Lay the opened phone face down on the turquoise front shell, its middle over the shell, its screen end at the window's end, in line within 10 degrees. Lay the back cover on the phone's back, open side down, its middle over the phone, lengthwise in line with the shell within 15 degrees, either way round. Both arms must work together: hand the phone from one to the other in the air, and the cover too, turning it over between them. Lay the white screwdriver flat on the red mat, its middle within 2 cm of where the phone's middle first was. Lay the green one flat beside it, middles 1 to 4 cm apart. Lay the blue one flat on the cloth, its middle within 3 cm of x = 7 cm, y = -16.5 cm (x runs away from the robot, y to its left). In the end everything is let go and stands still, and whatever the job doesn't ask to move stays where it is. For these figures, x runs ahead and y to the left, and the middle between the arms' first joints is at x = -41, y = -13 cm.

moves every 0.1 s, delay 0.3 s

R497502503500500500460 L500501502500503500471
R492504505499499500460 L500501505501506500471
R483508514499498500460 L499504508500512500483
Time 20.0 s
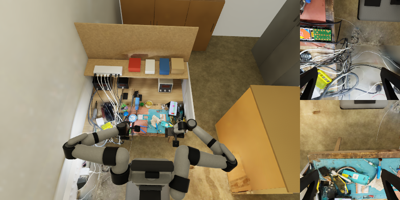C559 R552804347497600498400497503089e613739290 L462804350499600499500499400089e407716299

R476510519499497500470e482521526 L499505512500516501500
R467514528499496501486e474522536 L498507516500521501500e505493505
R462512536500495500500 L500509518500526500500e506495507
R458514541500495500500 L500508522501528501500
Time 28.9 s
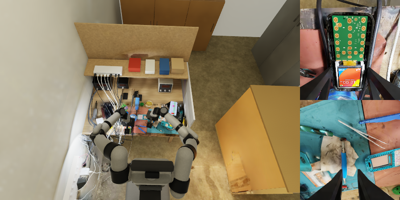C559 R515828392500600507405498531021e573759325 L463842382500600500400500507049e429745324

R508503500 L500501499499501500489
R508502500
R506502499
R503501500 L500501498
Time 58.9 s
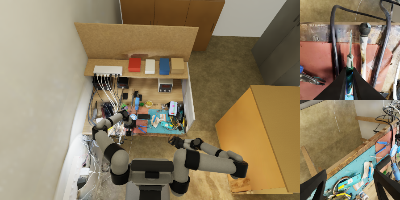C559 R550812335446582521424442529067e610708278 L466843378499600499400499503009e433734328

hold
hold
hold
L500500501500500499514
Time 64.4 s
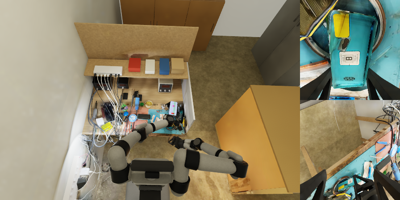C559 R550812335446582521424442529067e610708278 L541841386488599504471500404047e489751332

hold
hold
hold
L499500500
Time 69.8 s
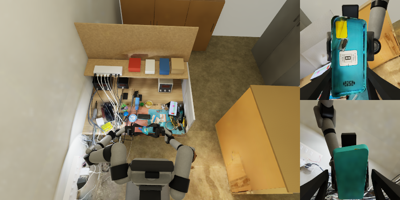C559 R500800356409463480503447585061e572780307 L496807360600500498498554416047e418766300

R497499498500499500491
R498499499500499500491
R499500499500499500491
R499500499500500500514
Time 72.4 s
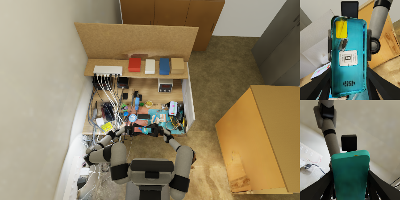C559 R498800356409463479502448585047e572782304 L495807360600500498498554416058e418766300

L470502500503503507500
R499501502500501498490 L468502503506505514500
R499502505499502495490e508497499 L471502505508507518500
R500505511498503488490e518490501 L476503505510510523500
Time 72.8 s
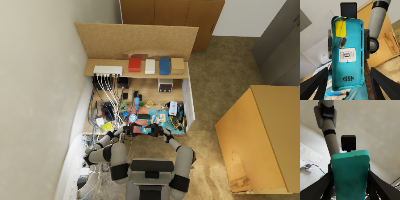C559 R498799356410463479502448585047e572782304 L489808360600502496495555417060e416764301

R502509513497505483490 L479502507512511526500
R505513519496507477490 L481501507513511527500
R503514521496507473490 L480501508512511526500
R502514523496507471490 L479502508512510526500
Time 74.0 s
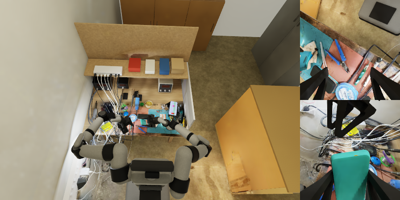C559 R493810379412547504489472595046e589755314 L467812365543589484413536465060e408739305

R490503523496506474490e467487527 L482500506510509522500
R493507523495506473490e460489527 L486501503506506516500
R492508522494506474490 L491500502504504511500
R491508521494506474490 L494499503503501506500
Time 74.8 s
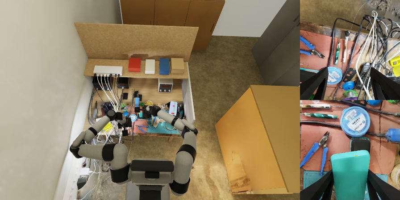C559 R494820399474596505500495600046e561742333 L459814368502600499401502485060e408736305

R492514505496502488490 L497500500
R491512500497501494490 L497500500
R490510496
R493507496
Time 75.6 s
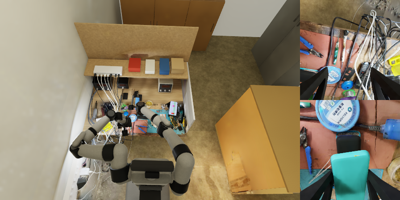C559 R491827405500600501505499600046e529737336 L459814368501600500401501485060e408736305

R501502498
R500502498
R501502499
R501501499
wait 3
R502504500
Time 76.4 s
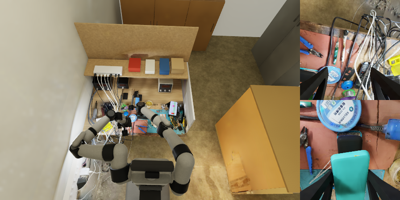C559 R491827405500600500505500600046e529738336 L458814368501600500401500485060e408736305

R501507500
R500515500
R496519499
R493520498
R493520497
R494516496
R494512496
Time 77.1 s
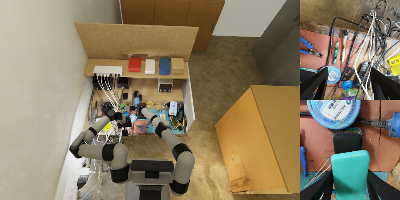C559 R493833406501600500506500600046e527741335 L458814368501600500401500485060e408736305

R493505498
R493502499
R494500499
R494500499
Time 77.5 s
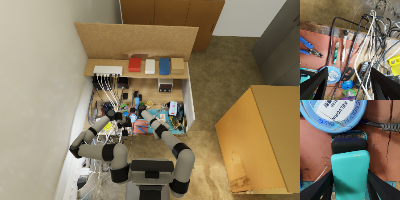C559 R493839405501600499506500600046e527747334 L458814368501600500401500485060e408736305

R495500499
R494500498
R495500498
R495499499
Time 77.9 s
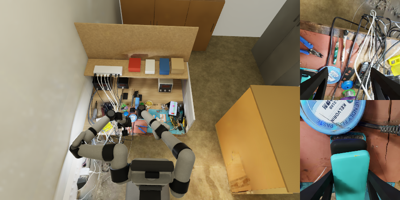C559 R493839405501600500506500600046e527747334 L458814368501600500401500485060e408736305

R497500500
hold
hold
hold
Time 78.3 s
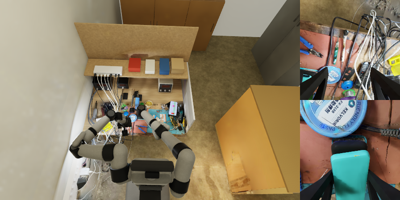C559 R492839404500600499505501600046e527747334 L458814368501600500401500485060e408736305

hold
R500500500500500500514
R500500500500500500514
R500499500500500500512
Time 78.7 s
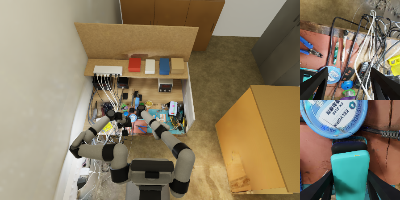C559 R492839404500600499505501600046e526748334 L458814368501600500401500485060e408736305

R501498501
R501495501
R502491503
R506484505e513496502
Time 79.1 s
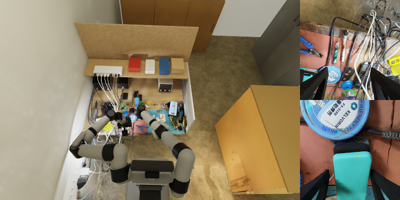C559 R491840404499600499505502600059e527747334 L458814368501600500401500485060e408736305

R508480504e520498503
R516475501
R524470500500502498500
R530466498501502497500
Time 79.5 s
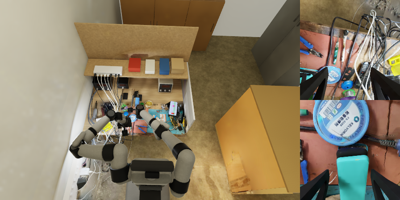C559 R487834403497600500503501600059e530745335 L458814368501600500401500485060e408736305

R533465497501502497500
R532471494500503498500
R532475495500503498500
R526484496500502498500
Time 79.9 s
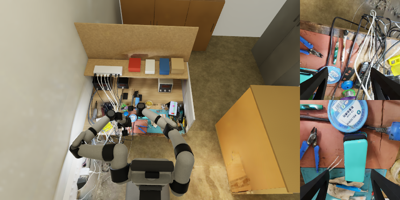C559 R492821400498600500503500600059e543743336 L458814368501600500401500485060e408736305

R521489498
R515496499
R511499500
R509501500
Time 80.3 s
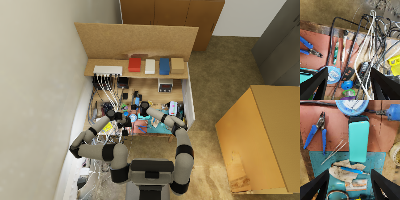C559 R498813399498600501503499600059e552739336 L458814368501600500401500485060e408736305

R509501500
R508500500
R508500500
R507500501
R504500500
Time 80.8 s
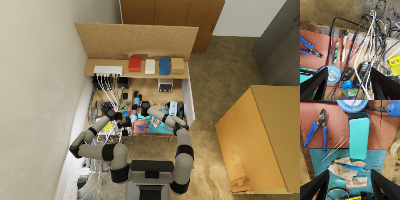C559 R499812398498600501504499600059e554738336 L458814368501600500401500485060e408736305

hold
hold
hold
hold
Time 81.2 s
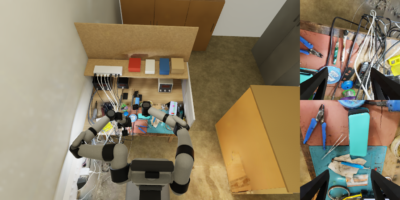C559 R501812398499600500505500600059e554738336 L458814368501600500401500485060e408736305

hold
hold
hold
hold
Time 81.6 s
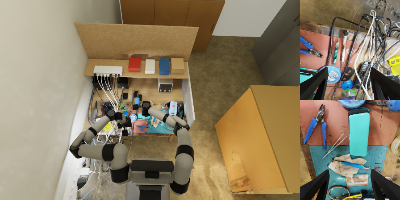C559 R501812398499600500505500600059e554738336 L458814368501600500401500485060e408736305

hold
hold
hold
hold
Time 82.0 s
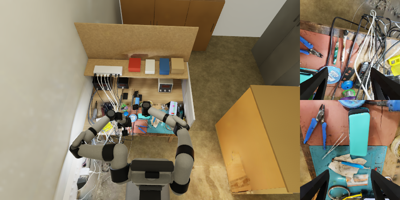C559 R501812398499600500505500600059e554738336 L458814368501600500401500485060e408736305

hold
hold
hold
hold
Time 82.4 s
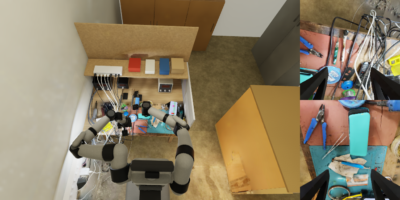C559 R501812398499600500505500600059e554738336 L458814368501600500401500485060e408736305

done
